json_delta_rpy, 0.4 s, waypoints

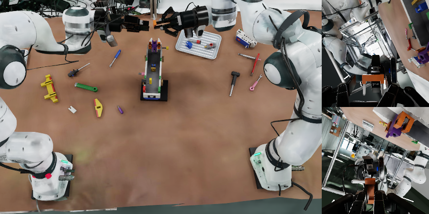R 521 3 398, -14 99 -6, -90 -15 -42, 14. L 511 42 404, -11 -99 -7, 44 2 -90, 65. Camera -271 20 1221, 43 -2 -90, -4 -100 0

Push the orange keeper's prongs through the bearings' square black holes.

{"right": {"position": {"x": -0.2, "y": 0.1, "z": -0.2}, "grip": 0.00}, "left": {"position": {"x": 8.6, "y": -20.2, "z": -0.1}, "rotation": {"roll": -1.4, "pitch": 0.7, "yaw": 1.0}}}
